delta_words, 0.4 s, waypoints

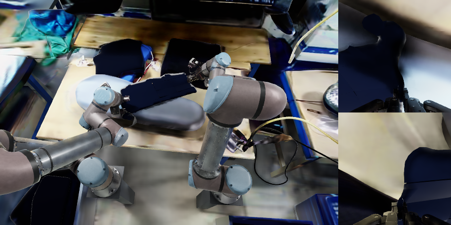R 146 938 791, -45 85 28, -84 -29 -45, 10. L -256 907 610, 0 86 51, -99 8 -14, 9. Camera 1041, 2 86 51, 100 -2 0

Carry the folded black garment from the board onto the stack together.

R right 1 up 38 tipaway 7 cw 6 tipright 10 close 9 L right 1 up 6 away 1 tipaway 0 close 9
